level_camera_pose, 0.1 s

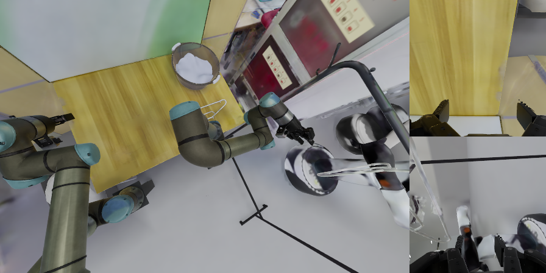R 650 516 128, 81 18 -56, -8 98 20, 44. L -503 698 208, -21 87 45, -89 1 -45, 87. Camera 990, 23 95 23, 97 -23 0
R662629282581518444492598520044 L374675302479587545411501455087

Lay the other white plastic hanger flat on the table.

R670616271567506426497600505044 L374675302479587545411501455088
